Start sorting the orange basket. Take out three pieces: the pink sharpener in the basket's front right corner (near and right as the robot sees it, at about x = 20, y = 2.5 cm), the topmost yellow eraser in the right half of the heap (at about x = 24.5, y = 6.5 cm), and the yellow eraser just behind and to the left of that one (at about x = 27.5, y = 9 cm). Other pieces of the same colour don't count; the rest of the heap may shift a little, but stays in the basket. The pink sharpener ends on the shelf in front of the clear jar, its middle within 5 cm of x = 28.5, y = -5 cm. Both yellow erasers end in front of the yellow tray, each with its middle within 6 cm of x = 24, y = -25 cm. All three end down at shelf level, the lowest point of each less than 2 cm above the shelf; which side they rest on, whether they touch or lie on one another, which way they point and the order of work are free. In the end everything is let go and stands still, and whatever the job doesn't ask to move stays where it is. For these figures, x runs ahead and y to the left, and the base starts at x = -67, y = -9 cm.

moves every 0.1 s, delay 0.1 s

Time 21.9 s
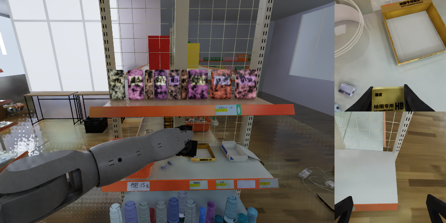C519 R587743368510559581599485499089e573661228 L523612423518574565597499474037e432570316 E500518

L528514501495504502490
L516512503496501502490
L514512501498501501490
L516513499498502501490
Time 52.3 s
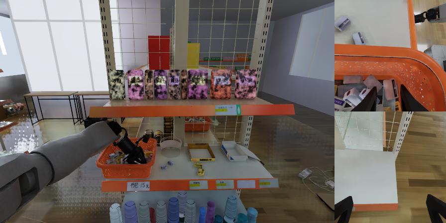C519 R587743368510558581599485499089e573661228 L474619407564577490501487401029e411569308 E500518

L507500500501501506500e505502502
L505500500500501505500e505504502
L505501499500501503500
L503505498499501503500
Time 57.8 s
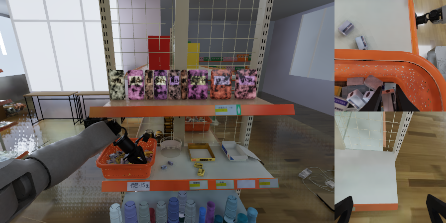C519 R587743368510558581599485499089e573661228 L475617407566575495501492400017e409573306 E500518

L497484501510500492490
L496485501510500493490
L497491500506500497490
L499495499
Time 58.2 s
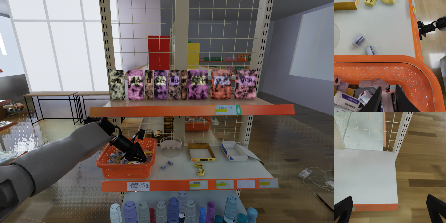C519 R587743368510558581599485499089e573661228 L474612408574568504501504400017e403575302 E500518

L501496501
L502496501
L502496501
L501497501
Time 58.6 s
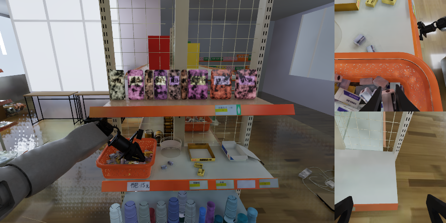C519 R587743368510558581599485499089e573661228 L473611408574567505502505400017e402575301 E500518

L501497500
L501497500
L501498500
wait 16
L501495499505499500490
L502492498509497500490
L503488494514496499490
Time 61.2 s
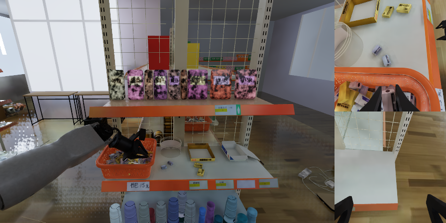C519 R587743368510558581599485499089e573661228 L477605408572562530511534406017e392575293 E500518

L508492497516496506490
L512494500515496509490
L516496502514496511490e502501501
L518498504512496513490e507500506
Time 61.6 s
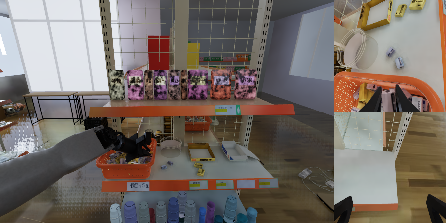C519 R587743368510558581599485499089e573661228 L480603408564559549512556418017e387576289 E500518

L521495506512497513490
L523499507510497514490
L524499508510496515490
L524497510509496515490
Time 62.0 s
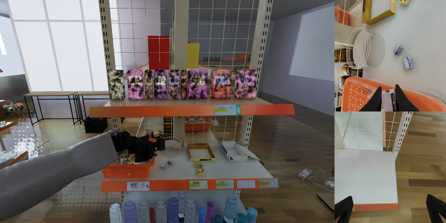C519 R587743368510558581599485499089e573661228 L486605411548561563504570428017e391575293 E500518

L524499511508496516490
L521502513505494516490
L520505515503492516490
L515507517499491515490
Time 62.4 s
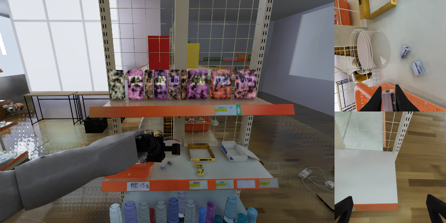C519 R587743368510558581599485499089e573661228 L494607416528564572493576435017e401572301 E500518

L513508518496490514490
L509509519494489513490
L506510520493488512490e545497521
L505512518492489509490e544502518
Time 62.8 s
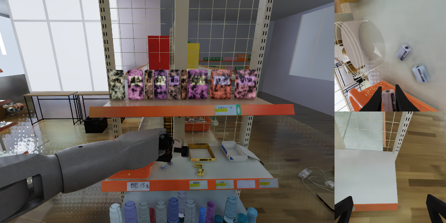C519 R587743368510558581599485499089e573661228 L496613422503573569488568428017e416567310 E500518

L504514516491490507490
L502519509490492506490
L501512509493493505490
L501507508493494503490e527508506
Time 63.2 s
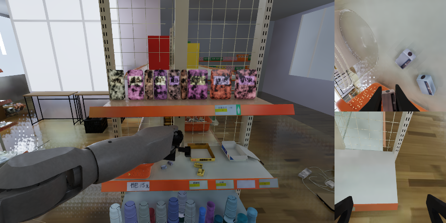C519 R587743368510558581599485499089e573661228 L497620428486580559491558419017e431567316 E500518

L498507507493494503490e526510504
L499505505497497502490
L499511500495498501490
L499511500494498500490
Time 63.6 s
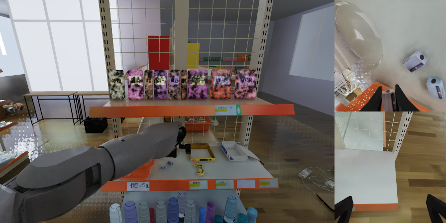C519 R587743368510558581599485499089e573661228 L496621431480583552495553415017e440569318 E500518

L496508503494497500490e516508501
L500504501496498500490e512508500
L501507501497499501490
L498510500495498501490
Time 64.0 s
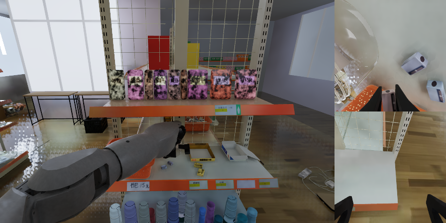C519 R587743368510558581599485499089e573661228 L495623432478586547498547412017e445571318 E500518

L498509501495498501490
L499505501496498500490
L501503500497499500514
L501501499499500500509
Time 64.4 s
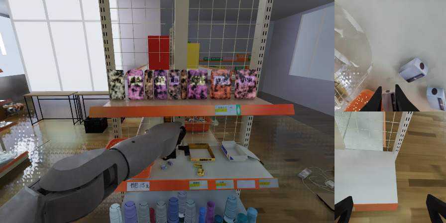C519 R587743368510558581599485499089e573661228 L494626433476588542500543410018e449572319 E500518

L500500499499500500506
hold
hold
hold
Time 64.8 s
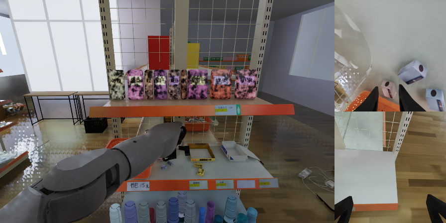C519 R587743368510558581599485499089e573661228 L495626433476588541500542409025e450572319 E500518

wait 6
L502493498505502499500
L504487495509504498500
L504483492511505496500
L500481491511505496500
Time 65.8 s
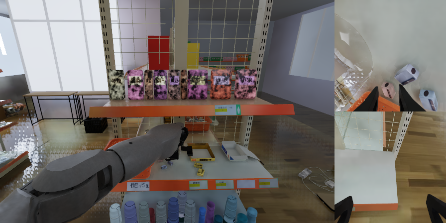C519 R587743368510558581599485499089e573661228 L499624431480585548496548413025e444572318 E500518

L503479484511507495500
L507477477511509494500e456511486
L510478474509511493500e461513485
L508483474507510494500
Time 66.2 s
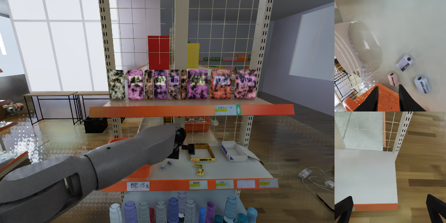C519 R587743368510558581599485499089e573661228 L502614424494578562492562422025e429575314 E500518

L503493484503505497500
L499498495
L498498501
L501496500
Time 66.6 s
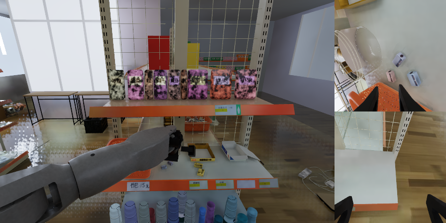C519 R587743368510558581599485499089e573661228 L502612419500576565489565425025e421577311 E500518

L501496501
L500497501
L500498500
L501498500
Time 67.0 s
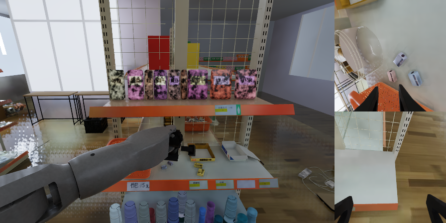C519 R587743368510558581599485499089e573661228 L502612419500575566489566425025e421577311 E500518

hold
hold
hold
hold
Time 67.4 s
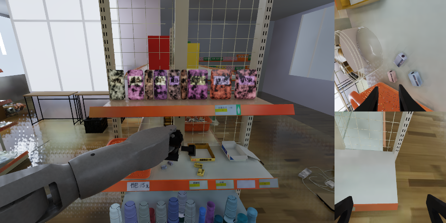C519 R587743368510558581599485499089e573661228 L502612419500575566489566425025e421577311 E500518

hold
hold
hold
hold
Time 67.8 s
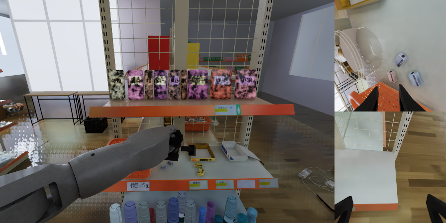C519 R587743368510558581599485499089e573661228 L502612419500575566489566425025e421577311 E500518

hold
hold
hold
hold
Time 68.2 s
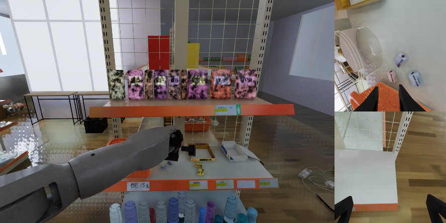C519 R587743368510558581599485499089e573661228 L502612419500575566489566425025e422577311 E500518

done
